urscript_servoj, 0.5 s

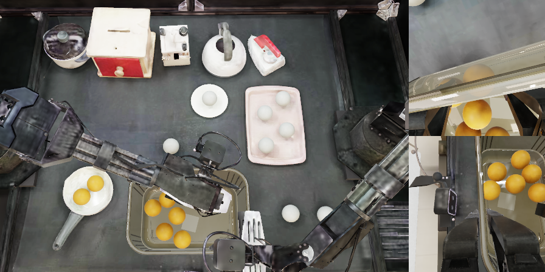R joints 46 13 16 -55 44 80, -261 -43 125, 6 71 -70, 100 -1 8, 7. L joints -19 42 -23 10 88 -93, -124 13 42, 25 19 -95, -30 -92 -26, 48. Camera -294 -12 867, 35 -2 -93, -3 -100 1
servoj([0.7979, 0.2325, 0.2807, -0.9684, 0.7626, 1.3995]) # right
rq_move(231) # right
servoj([-0.3273, 0.7274, -0.3967, 0.1830, 1.5327, -1.6184]) # left
rq_move(88) # left

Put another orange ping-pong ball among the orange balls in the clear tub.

rq_move(255) # right
servoj([-0.3688, 0.5179, -0.3109, 0.1474, 1.6069, -1.5262]) # left
rq_move(85) # left
